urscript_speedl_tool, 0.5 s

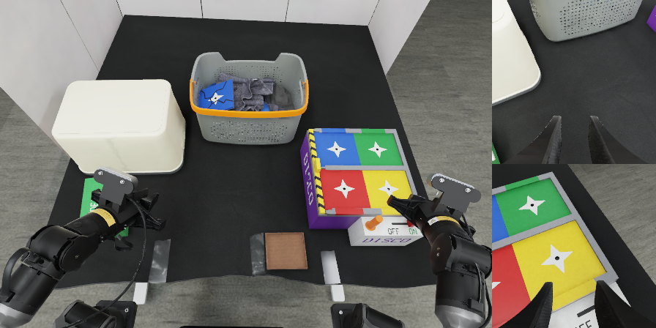R 406 591 245, 31 66 69, 91 1 -41, 31. L -201 589 253, 31 65 69, 91 0 -41, 20. Camera 857, 2 87 50, 100 -2 0

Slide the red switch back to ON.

speedl(in_tool([-0.001, 0.002, 0.001, -0.01, -0.01, 0.01]), a=5) # right
rq_move(178) # right
speedl(in_tool([0.000, 0.000, 0.000, 0.00, 0.00, 0.00]), a=5) # left
rq_move(204) # left
